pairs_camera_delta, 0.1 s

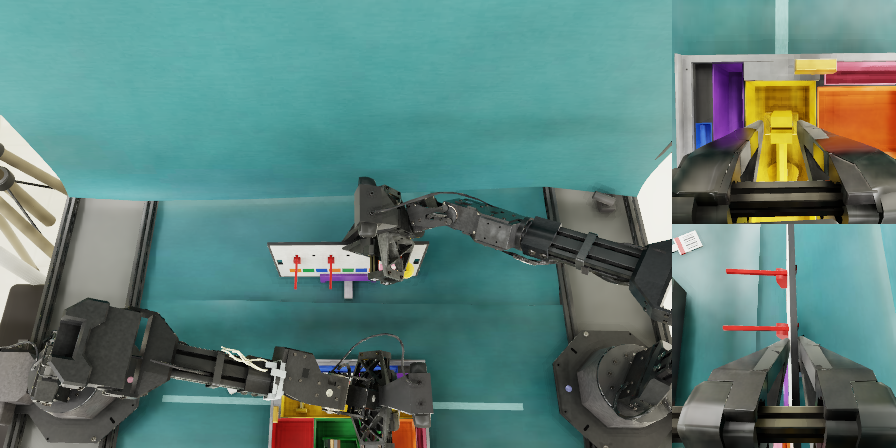R 22 34 910, -71 25 66, 2 -93 38, 5. L 103 308 942, 51 33 79, 0 92 -39, 24. Camera 1031, -2 -42 -91

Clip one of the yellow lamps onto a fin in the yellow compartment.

R: position x=+3 y=+2 z=+4 rotation rx=-0.8 ry=+1.0 rz=-0.3 grip=-5 | L: position x=-1 y=-17 z=-39 rotation rx=+0.0 ry=+0.0 rz=+0.1 grip=+1
